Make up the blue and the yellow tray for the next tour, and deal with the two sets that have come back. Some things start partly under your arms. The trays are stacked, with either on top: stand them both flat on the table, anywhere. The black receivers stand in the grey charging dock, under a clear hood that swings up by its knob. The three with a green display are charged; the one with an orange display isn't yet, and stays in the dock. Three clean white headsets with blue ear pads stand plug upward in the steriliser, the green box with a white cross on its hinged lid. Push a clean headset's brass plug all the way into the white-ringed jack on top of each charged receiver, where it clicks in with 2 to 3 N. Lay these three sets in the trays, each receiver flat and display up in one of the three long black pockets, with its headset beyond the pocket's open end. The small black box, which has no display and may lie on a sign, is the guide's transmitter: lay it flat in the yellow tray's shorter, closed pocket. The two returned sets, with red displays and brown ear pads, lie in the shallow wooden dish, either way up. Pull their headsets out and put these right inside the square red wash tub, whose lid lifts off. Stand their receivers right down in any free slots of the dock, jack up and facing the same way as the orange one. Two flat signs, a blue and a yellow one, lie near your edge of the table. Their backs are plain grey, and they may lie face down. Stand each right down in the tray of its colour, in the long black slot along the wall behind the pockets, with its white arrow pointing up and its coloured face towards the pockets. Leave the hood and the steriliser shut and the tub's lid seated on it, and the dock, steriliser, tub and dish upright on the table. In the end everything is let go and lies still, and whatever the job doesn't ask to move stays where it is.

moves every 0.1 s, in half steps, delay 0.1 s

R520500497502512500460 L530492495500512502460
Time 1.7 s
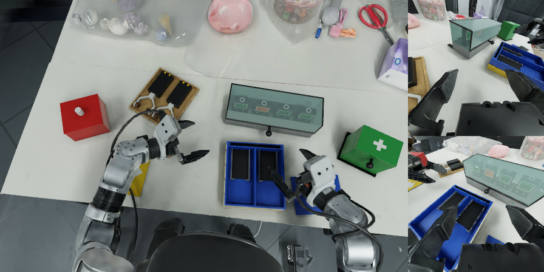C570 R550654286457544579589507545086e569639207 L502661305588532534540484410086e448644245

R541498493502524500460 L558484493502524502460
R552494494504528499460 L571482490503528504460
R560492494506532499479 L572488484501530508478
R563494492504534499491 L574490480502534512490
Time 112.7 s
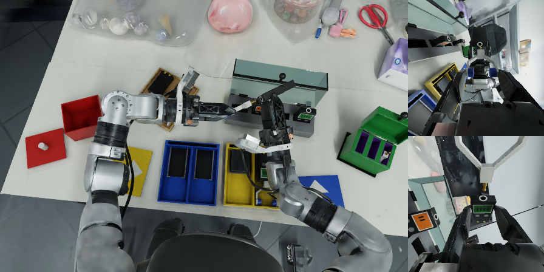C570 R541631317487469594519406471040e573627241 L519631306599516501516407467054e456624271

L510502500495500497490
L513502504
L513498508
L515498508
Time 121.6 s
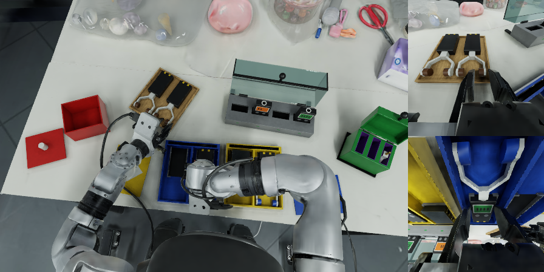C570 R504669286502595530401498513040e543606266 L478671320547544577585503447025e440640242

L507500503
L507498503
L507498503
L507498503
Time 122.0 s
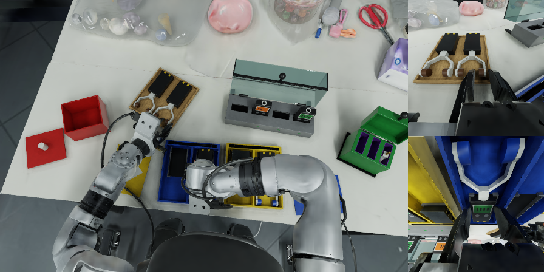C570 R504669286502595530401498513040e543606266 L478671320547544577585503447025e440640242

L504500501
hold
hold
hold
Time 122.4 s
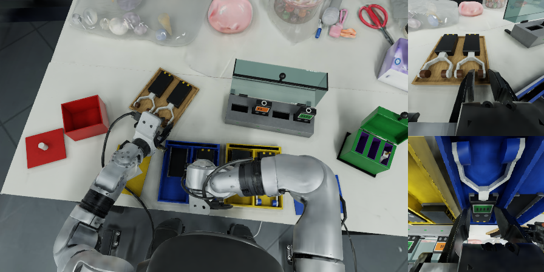C570 R504669286502595530401498513040e543606266 L479671321547544577584503446024e440640243

hold
R500500500500500500514 L500500500500500500481
R500500500500500500505 L500500500500500500481
L500500500500500500492
L500500500500500500494
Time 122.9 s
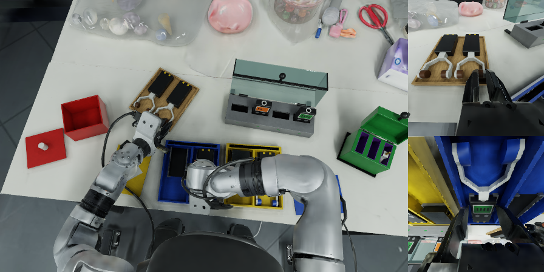C570 R504669286502595530401498513046e543606266 L479671321547544577584503446012e440640243

L500500500500500500494
L500500500500500500494
hold
R498478500500500502500
R498456502501500506500
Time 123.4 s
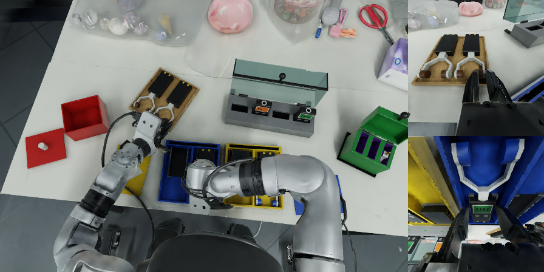C570 R505669286503595530401498513045e544606266 L479671321547544577584503446012e440640243

R489446510504500524500 L500478498
R486450516504500538500 L500456498500500498490
R483458521508502547500 L503438491495504481490
R479462522508502549500 L502436488488506465490
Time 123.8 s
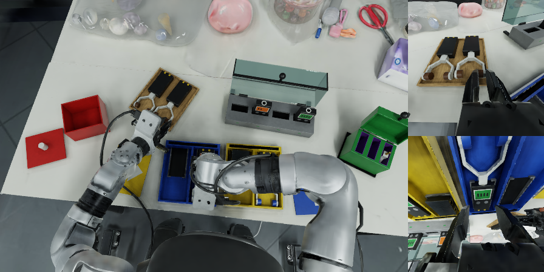C570 R506662289492594532402486516045e550603265 L479668320548544576584503446012e439639243

R475464522512500549500 L503442481483508456490
R478462526514500548500 L505444481482508454490
R480460528516502550500 L505446479482510454490
R481458530518504550500 L503446479484510454490
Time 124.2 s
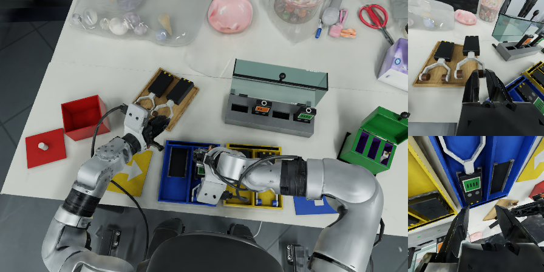C570 R504658292467587537410459517045e560604261 L480659317560539569579479443012e436637242

R478456528520502547500 L501450480484510454490
R481454530522504547500 L499454482482508454490
R483452531524504547500 L499456482482508454490
R485452533526506546500 L499456480480508453490
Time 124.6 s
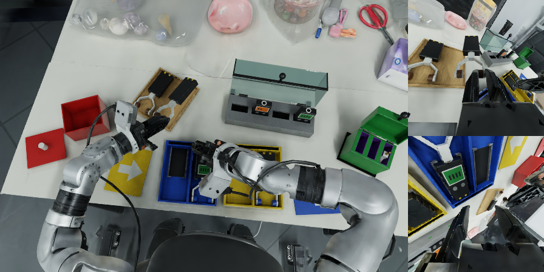C570 R503653297447571546426435516045e566607257 L481652314573528562567453442012e435636241

R485450533529506544500 L497458480480508453490
R487448534529506544500 L497460480482508452490
R487446534531506543500 L497462480482508454490
R490446536533506541500 L497464480482508452490
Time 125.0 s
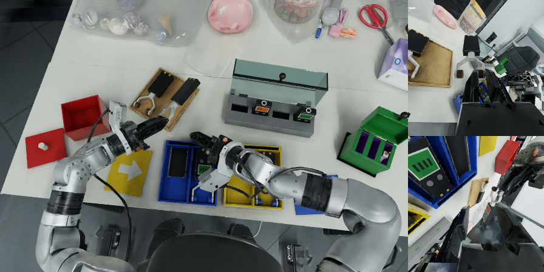C570 R501648301434549556445417508045e569612253 L482646310582515555549432446012e434635241

R492446538535508539500 L498466478482508452490
R492446536537508539500 L499466480482508452490
R494446535538508536500e489542492 L499466480482508452490
R496446535538508534500 L497468480482508454490
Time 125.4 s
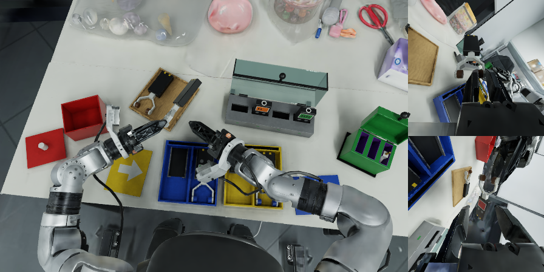C570 R499642306429523566465406495045e568618252 L483641307586499550527416453012e435636240

R496454525528506524500 L496474487488506465490
R500458522526506520500 L496478488491504471490
R499462518523504518500 L496480490492504473490e516516497
R497466517523502518500 L496478490492504473490e518518497
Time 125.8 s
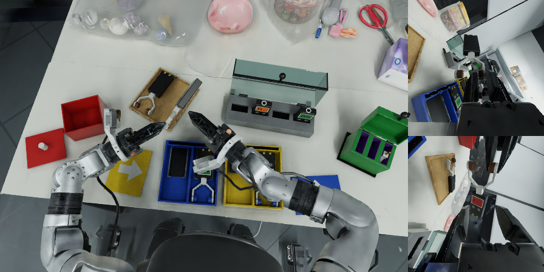C570 R499637310429503571478404482045e566623251 L483638304587487548509409459012e436637240

R501468516521504515500 L494480491492504477490
R500474510516502512500 L493486493496502487490
R501478506511502506500 L497482492494504479490
R500484502507500505500 L496478490491504471490
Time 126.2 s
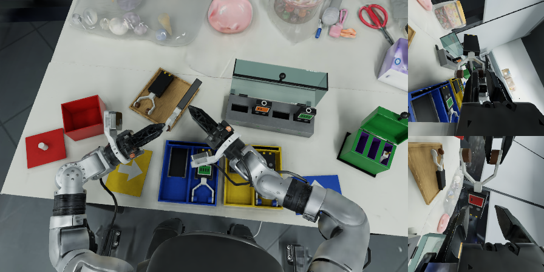C570 R498635313431492572484405474045e564625252 L483637303586480546499407463012e439640240

R498486500505500503500 L498478486489506467490e522518496
R498486500 L496480490494504475490e522518498
R498486498 L495486495498502486490
R498488498 L494494499
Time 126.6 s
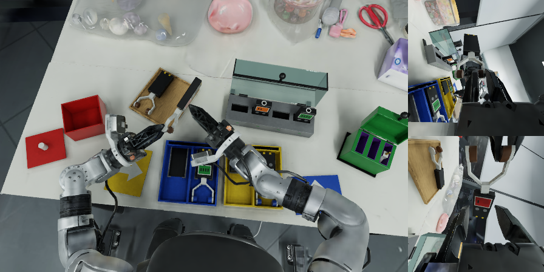C570 R499634313431491572485405473045e564625252 L483634301584470546484407468012e441642240

R498492498 L498494498
R500496500 L498494498
L498492498
L498492498
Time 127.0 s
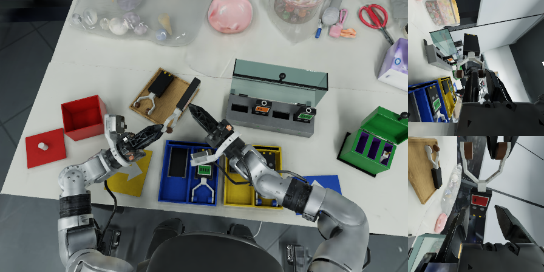C570 R498633313431489572486405472045e564625252 L483634301584470546484406469012e442642240

L498492498
L498494498
hold
hold
hold
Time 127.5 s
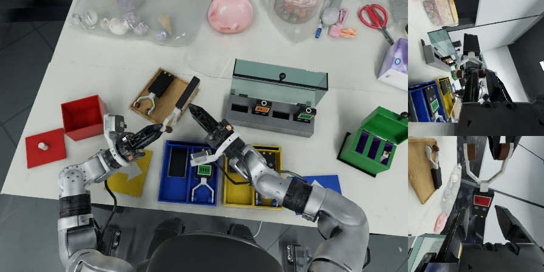C570 R498633313431489572486405472045e564625252 L483633301583469545483407468012e442642240

hold
R497498507502496514511
R492498515505494528511
R492500524501496530507
R496502525500498524500
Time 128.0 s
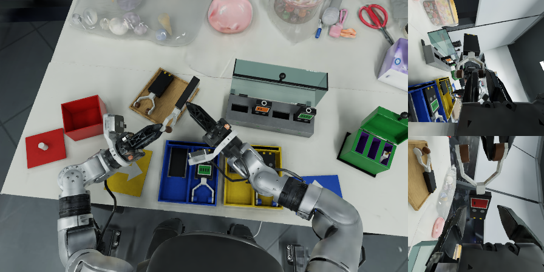C570 R496632314430480569496405469055e562627252 L483633301583469545483407468012e442642240

R498500523499498516500
R495502519500500510500
R493498517
R492496515
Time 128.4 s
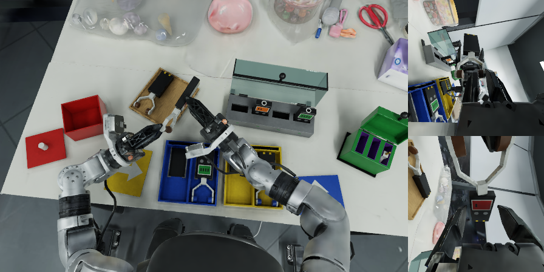C570 R495632317431473568506405469055e557629254 L483633301583469545483407468012e441642240

R492496515
R494500511
R495500507
R501502504
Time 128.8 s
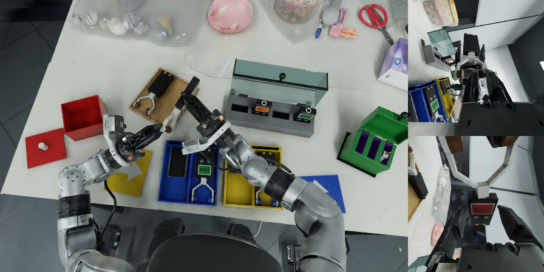C570 R493631319432473568506405468055e555628255 L483633301583469545483407468012e441642240

hold
hold
R500500502498500500474
R498500502498500500474
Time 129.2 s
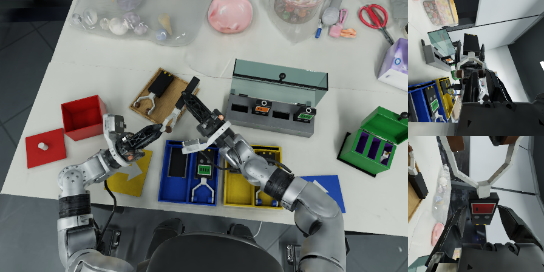C570 R494631319432473568506405468050e555628255 L483633301583469545483407468012e441642240

R498500500498498500484
R500500500500500498490
R500500500500500500490
R500500500500500500490
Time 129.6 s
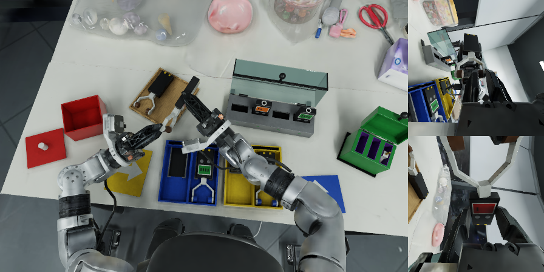C570 R493631320432473568506405469040e555628255 L482633301583469545482407468012e441642240

hold
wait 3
L500496500491500508490
L500492500484500513490
L497494494487500508490
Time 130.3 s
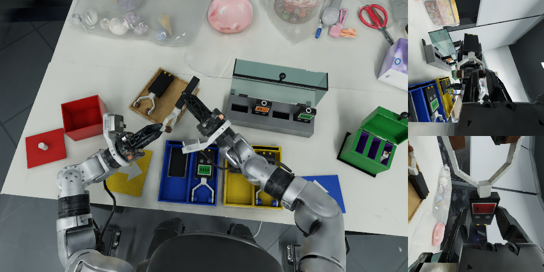C570 R494631320432474568506405469040e555628255 L483633301584472546485406470012e441642240

L492498489494500503490
L490504486
L487506484e506508489
R505498503 L489506484e509508490
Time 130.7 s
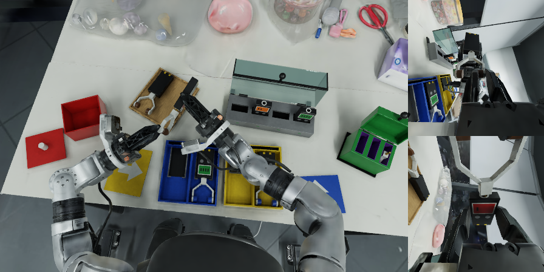C570 R493631319431473568507405469040e555628255 L481632300585476547487404474012e440642238

L490506486
L490508487
L490506487
L492506491
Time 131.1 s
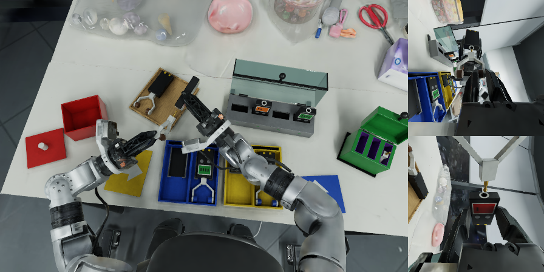C570 R493631320432473568506405469040e555628255 L480633297585476547487404474012e440642236

L495504495
hold
hold
hold
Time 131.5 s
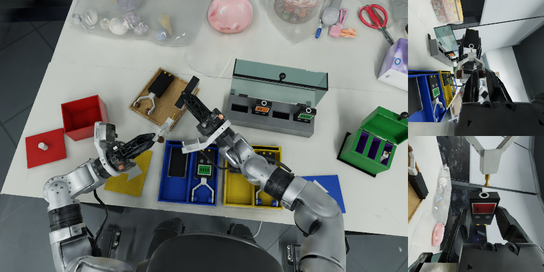C570 R493631320432473568506405469040e555628255 L479633296585476547487404474012e440642235

hold
hold
hold
hold
hold
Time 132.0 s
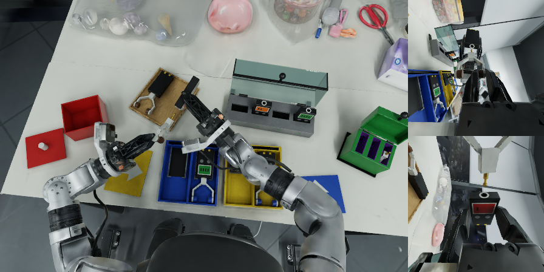C570 R493631320432473568506405469040e555628255 L479634296585476547488404474012e440642235

R516484499492504513490 L487504506498502514490
R531468501484510527490 L472506515497502531490
R543460501480514538490 L462510518495502541490
R545458501480516542490 L459510521495502543490
R549462502480516542490 L459510519497502541490
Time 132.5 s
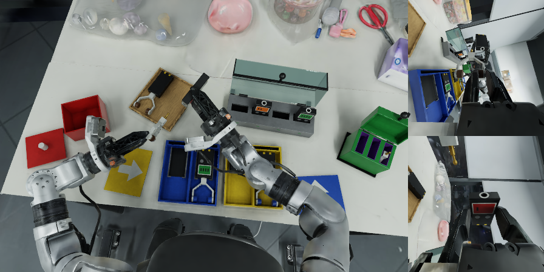C570 R499627320440470574519405477040e558629253 L474635298589493546505403475012e435637238

R551468502480514542490 L457512521495502543490
R555472501480514542490 L457514519495502541490
R557478499480514540490 L457514519495502543490e471434523
R558480497480516540490 L455514520495502543490e475430518
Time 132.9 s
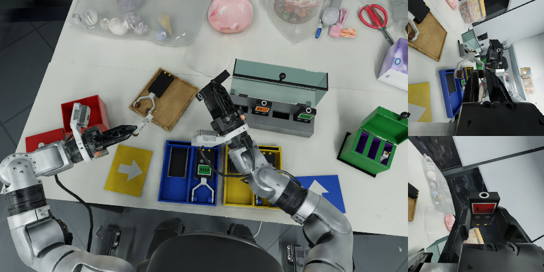C570 R508623320456467584540410485040e561632249 L467637301588517544530408476012e430627243

R558482497480516540490 L453512522497500545490
R561484498480514542490 L455512524497500543490
R562490498480514540490 L453512522497500543490
R564494496480514540490 L449512521495500545490
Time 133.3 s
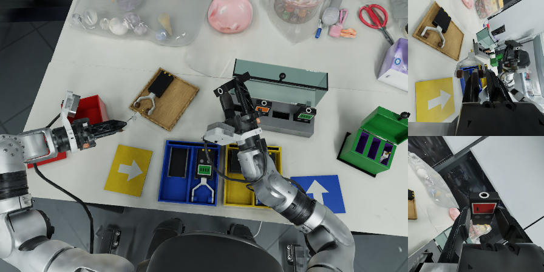C570 R519621319473470591560420491040e563635244 L460638304582541541553418476012e427616247

R564494496480514540490 L446518519493498546490e501444520
R564498496480514540490 L446516519493498546490e503448520
R564500496480514540490 L444516519495498545490
R562506496480514540490 L444518517495498545490
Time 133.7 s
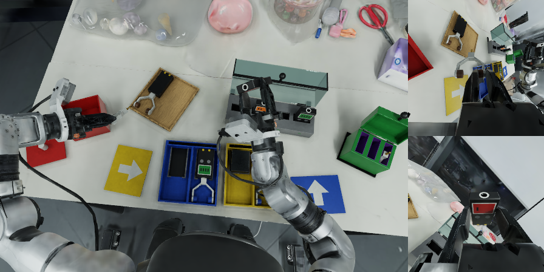C570 R530621319489477597576436494040e564638239 L453639308569561539571434476012e427607251

R560508496480514542490 L438518518496498547490
R558514497480514542490 L438516516494496550490
R556520497480514540490 L436512519496496549490
R555528499478512540490 L438514516496496549490
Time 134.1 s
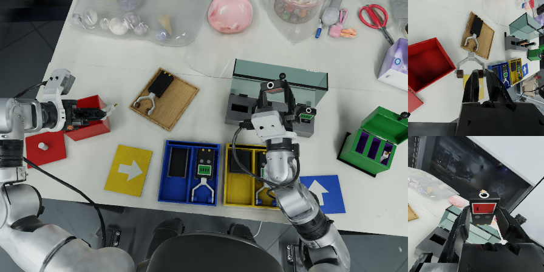C570 R541622318503487599589456492040e563640236 L445641311551578536586455475013e430603256

R553534499478512540490 L440512518496498547490
R547550502478512540490 L440510518496498547490
R541562505478514540490 L438508520498498549490
R532578511480512536490 L440506518497498545490
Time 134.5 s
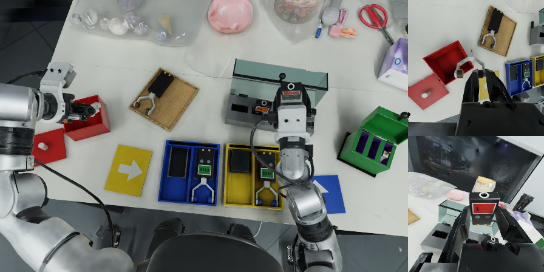C570 R550628318513501599597477488040e560643235 L437643314529589534594479474013e432601260

R524582510483510531490 L446502517499498541490
R516576510486508527490 L454500514500498535490
R504564510489504520490 L467500507502496522490
R497554509492502513490 L479494508502496512490
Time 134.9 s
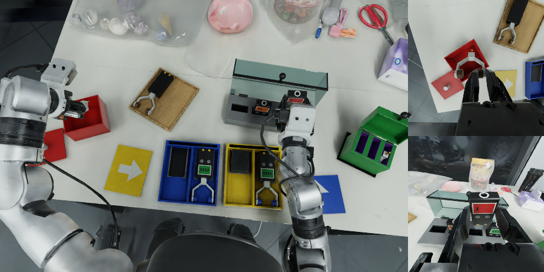C570 R555640320520514597598494481040e556645233 L430645316511594531596498472013e435600263

R493546507494500511490 L487492506503496506490
R491538506495500509490 L489492506503496504490
R490532504497500507490 L488492504
R488526502497498505490 L488492504
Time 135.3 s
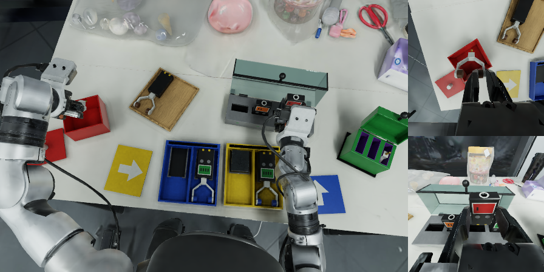C570 R556647321521519596598500478040e554646233 L429645316508595531596501473013e435600263

R488522502497498505490 L493492505
R488520502 L494494503
R488520502499498504490 L498496502e500488498
R488518504 Le499488496
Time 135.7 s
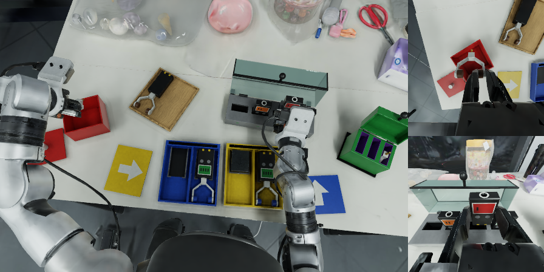C570 R556651322522522595597503477040e553646233 L428644317506594533597503474013e435600263

R486514502
R488508500 L499506496
R486502498
R486502498
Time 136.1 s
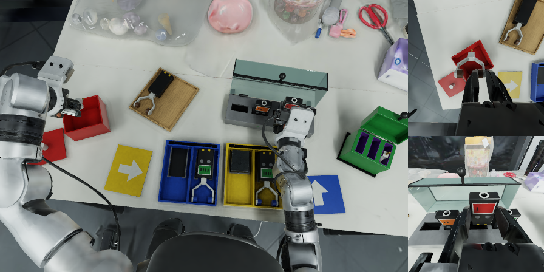C570 R557653322522522595597504476040e553646233 L428644317506594533597503474013e435599263

R486502498
R486502500
R486500500
R490500500
